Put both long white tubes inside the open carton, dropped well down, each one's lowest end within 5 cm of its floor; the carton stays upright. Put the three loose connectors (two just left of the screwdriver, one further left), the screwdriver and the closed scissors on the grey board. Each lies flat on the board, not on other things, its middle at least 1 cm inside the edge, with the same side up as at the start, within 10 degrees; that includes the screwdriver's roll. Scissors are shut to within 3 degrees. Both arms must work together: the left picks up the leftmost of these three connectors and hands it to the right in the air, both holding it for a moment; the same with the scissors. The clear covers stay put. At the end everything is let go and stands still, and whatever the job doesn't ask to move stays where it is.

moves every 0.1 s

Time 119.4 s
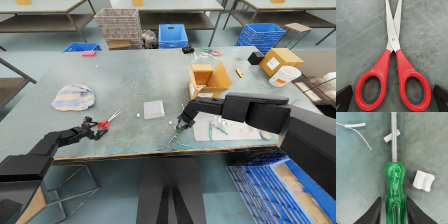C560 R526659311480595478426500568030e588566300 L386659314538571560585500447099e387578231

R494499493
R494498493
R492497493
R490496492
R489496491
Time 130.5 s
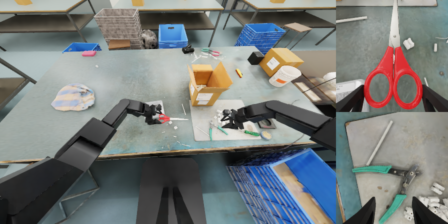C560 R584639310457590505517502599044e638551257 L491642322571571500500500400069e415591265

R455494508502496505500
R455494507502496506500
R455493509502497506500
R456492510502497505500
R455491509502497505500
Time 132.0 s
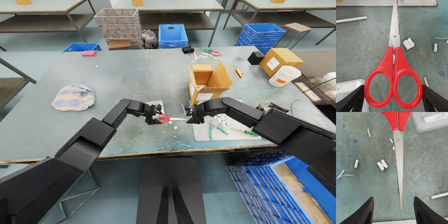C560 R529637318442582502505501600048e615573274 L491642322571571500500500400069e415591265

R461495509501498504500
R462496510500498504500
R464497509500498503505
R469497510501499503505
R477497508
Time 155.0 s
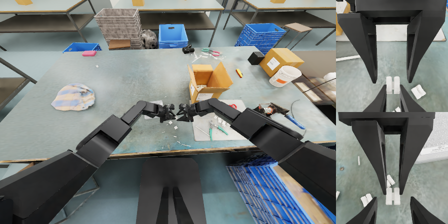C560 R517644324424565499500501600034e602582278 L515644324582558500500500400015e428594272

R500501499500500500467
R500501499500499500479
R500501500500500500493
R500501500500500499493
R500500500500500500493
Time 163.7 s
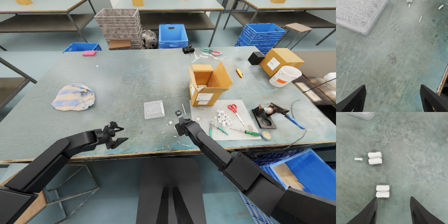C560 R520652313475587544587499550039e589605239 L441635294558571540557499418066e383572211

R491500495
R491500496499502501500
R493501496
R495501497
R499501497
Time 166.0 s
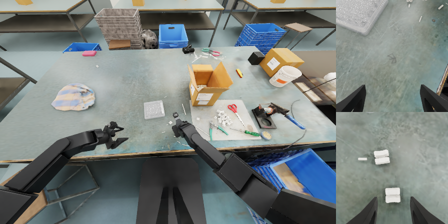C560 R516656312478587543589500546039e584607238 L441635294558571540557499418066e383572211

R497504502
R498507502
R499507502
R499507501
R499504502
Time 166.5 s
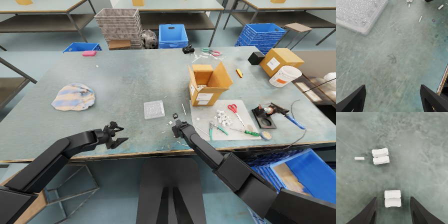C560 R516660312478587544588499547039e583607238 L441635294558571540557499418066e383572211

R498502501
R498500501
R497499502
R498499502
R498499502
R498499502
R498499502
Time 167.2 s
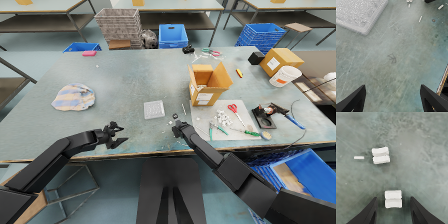C560 R516660312478587543588500547039e583607238 L441635294558571540557499418066e383572211

R499499502
hold
hold
hold
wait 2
R501500500500500499468
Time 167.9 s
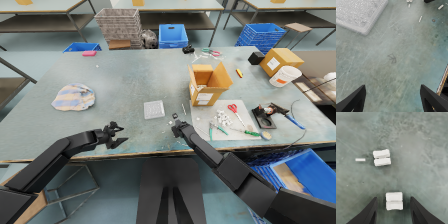C560 R515660312477587543588500547034e583608239 L441635294558571540557499418066e383572211

R501500500500500499468
R500500500500500500480
R501500500500500500491
R501500500500500499491
R501500500500500499491
hold
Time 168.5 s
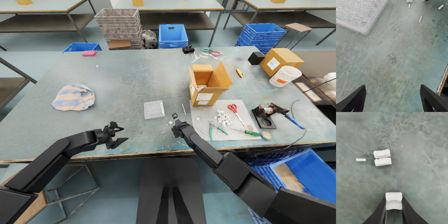C560 R515660312477587543588500547018e583607239 L441635294558571540557499418066e383572211

hold
R503483499
R505466498500501500490
R514467496503505502490
R525481493503508502490
R535497485500510500490
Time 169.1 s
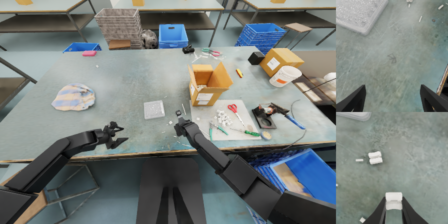C560 R521651311480587544592500540018e586607235 L441635294558571540557499418066e383572211

R536500483500511499490
R533497486501512500490
R532496487501511501490
R533496486501510500490
R535497486501511500490
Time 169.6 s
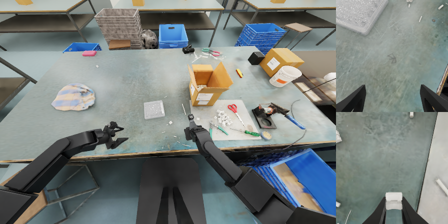C560 R537652305490588547598499521018e592605224 L441635294558571540557499418066e383572211

R533497486500512501490
R533498485500513501490
R530499487500510500490
R526501487500507500490
R522501491501505500490e505495481
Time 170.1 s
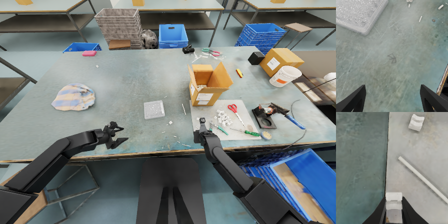C560 R551653300499587549600499505018e595603215 L441635294558571540557499418066e383572211

R515505493500504500490e501497485
R508509494
R504511495
R505513494
R504512493498502500490
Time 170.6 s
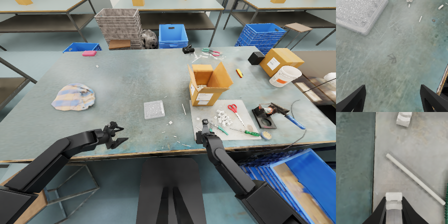C560 R554655300500587550600499503018e596602212 L441635294558571540557499418066e383572211

R504510494
R502507494
R500505494
R500504494
R500503494
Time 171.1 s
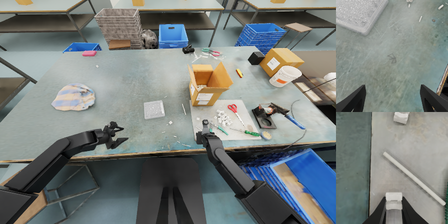C560 R555656299501587550600498502018e595602212 L441635294558571540557499418066e383572211

R500506494
R499508496
R500509498
R501506499
R501503499
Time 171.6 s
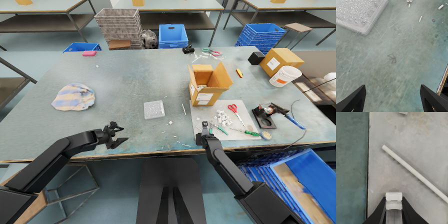C560 R555659298501587549600499501018e595603211 L441635294558571540557499418066e383572211

hold
hold
R500500500500500501519
R500500500500500501519
R501500500500500500515
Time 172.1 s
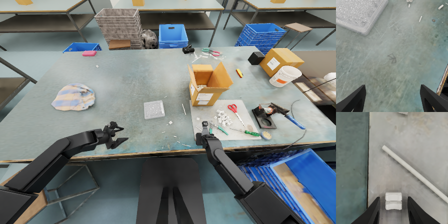C560 R555659298500587549600500501033e595603211 L441635294558571540557499418066e383572211

hold
hold
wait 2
R497483501
R493466503501498500500
R478465514506492502500
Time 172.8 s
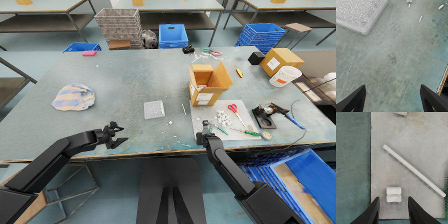C560 R554656297501589546600499500034e595603211 L441635294558571540557499418066e383572211

R468477520507488502500
R466491520505487501500
R467493523506488501500
R467498520505488501500
R464499518504488501500
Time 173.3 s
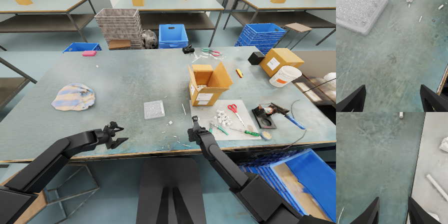C560 R538651305486584552597501523034e593604220 L441635294558571540557499418066e383572211

R465498520504488501500
R465498521504488501500
R466498520504488501500
R465499519504488501500
R478499512503493500500
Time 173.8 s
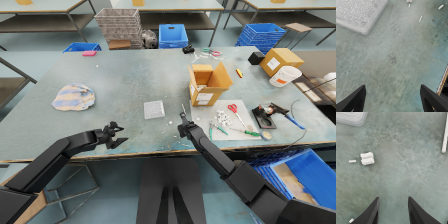C560 R522651312474581553591501542034e589606231 L441635294558571540557499418066e383572211

R481499511502493500500
R480499511503490501500
R479498515504490501500
R487497511502495500500e494501512
R487500506501497500500e491502507
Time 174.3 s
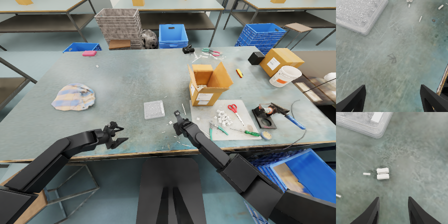C560 R514651316467579552585501553034e587606237 L441635294558571540557499418066e383572211

R486500507501497501500
R489501508501497500500
R492499510
R490499507502498501500
R489499506502497501500
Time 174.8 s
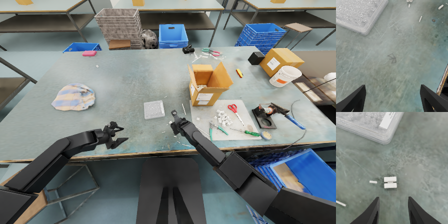C560 R511652318465578552584501555034e584607239 L441635294558571540557499418066e383572211

R491499507
R492498508501498500500
R492497506
R495497504
R497497504
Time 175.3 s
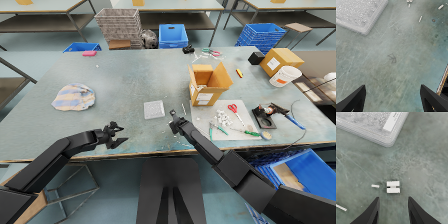C560 R509653319464578552583501556034e583607241 L441635294558571540557499418066e383572211

R497497504
R497496504
R497496504
R497497503
R498498501
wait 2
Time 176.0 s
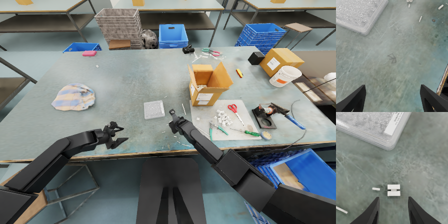C560 R508652319464577552582500557034e583607242 L441635294558571540557499418066e383572211

hold
R499502502
R498504504
R497506505
R497507504
R497508503
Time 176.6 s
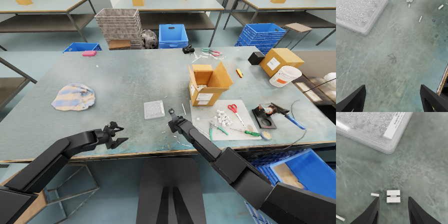C560 R507653321463577552582500557034e582607243 L441635294558571540557499418066e383572211

R498508503
R499506502
R500503500
hold
hold
R500504499
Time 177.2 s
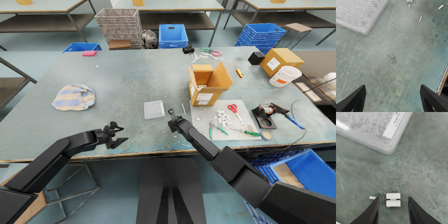C560 R506655322464577552582500557034e581607244 L441635294558571540557499418066e383572211

R500507499
R500510499
R500510499
R500510499
R501506499
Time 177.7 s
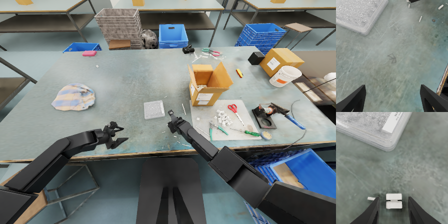C560 R506658322463577552582500557034e580607244 L441635294558571540557499418066e383572211

R501503500
hold
hold
hold
R500501500500500499473
R500501500500500500473
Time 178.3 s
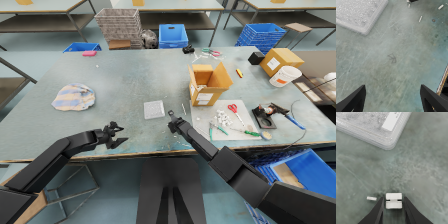C560 R506659322464577552582500557021e580607244 L441635294558571540557499418066e383572211

R500501500500500500484
R501501500500500500491
R501500500500500500491
R501501500500500499491
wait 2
R503483501500501500490
R506466502
R516467509503505501490
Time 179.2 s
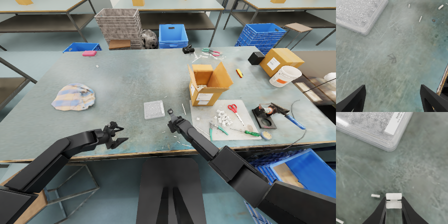C560 R506656321465579550582500557018e580607245 L441635294558571540557499418066e383572211

R529479515504510502490
R539495515501512500490
R539498513500513500490
R536498511500512500490
R535499510500512500490
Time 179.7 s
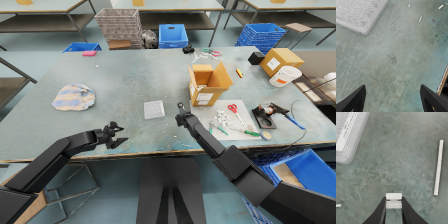C560 R522650331476577559592500539018e584607243 L441635294558571540557499418066e383572211

R538499511500512500490
R538500510500512500490
R539501510500512499490
R539503510499511499490
R539504511499512500490
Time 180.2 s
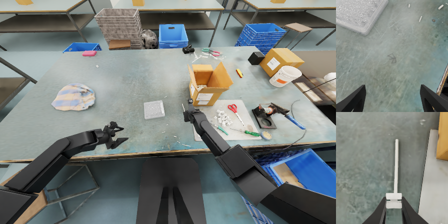C560 R537650337487577562598501520018e586606242 L441635294558571540557499418066e383572211

R542504512500514499490
R538504511500513499490e500500498
R532504511500509499490
R526503510500507499490
R517507507500504499490
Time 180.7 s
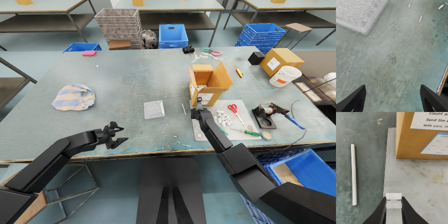C560 R551652342498577564600499504018e586606242 L441635294558571540557499418066e383572211

R511510504
R509512501499502500490
R508510501
R506507502
R504505502500502500490
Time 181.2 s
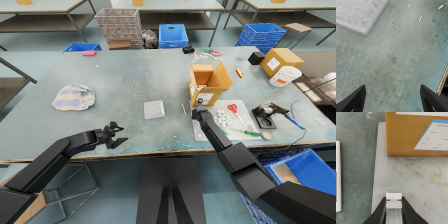C560 R554657342500577563600499502018e586606243 L441635294558571540557499418066e383572211

R503502502
hold
R501498502
R501498502
R500502501
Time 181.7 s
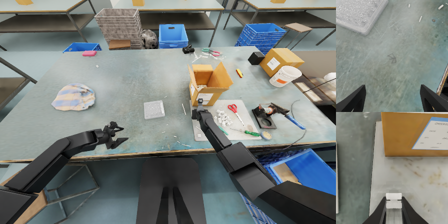C560 R554657343500577563600499501018e586606243 L441635294558571540557499418066e383572211

R500505500
R501507499
R501505499
R500502499
hold
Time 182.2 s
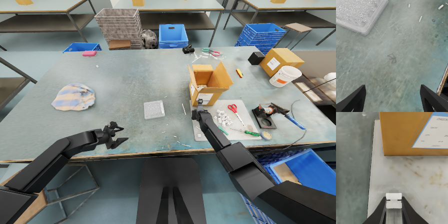C560 R554659343501577564600499501018e585606243 L441635294558571540557499418066e383572211

hold
R500501499500500501519
R500501499500500501519
R501501499500500500515
hold
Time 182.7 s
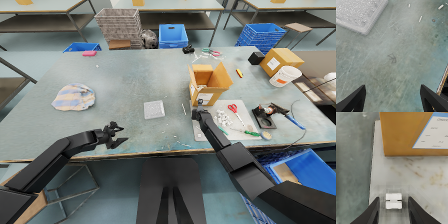C560 R554659343500577564600499501034e585606243 L441635294558571540557499418066e383572211

R500502499
hold
hold
R497484499
R495468499
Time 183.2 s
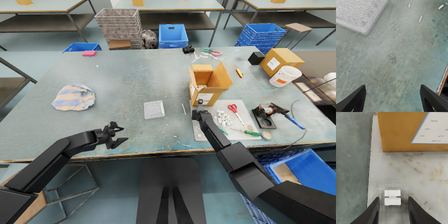C560 R554657342501579561600500500034e585606243 L441635294558571540557499418066e383572211

R481465505506495501500
R471477505510492501500
R470494500507491500500
R472500497505492501500
R475501497504494501500
